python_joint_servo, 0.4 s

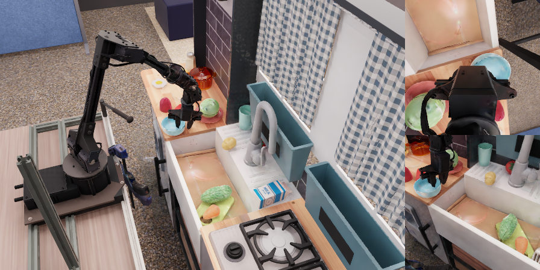R joints 22 25 20 13 49 119, 288 147 28, -11 14 -98, -95 27 15, 23. Camera 55 -650 742, 25 69 -68, 94 -34 0
arm.servo_j([0.382, 0.432, 0.343, 0.231, 0.857, 2.083])
arm.gripper.move(0.023)

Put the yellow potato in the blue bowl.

arm.servo_j([0.318, 0.341, 0.340, 0.212, 0.903, 2.157])
arm.gripper.move(0.050)
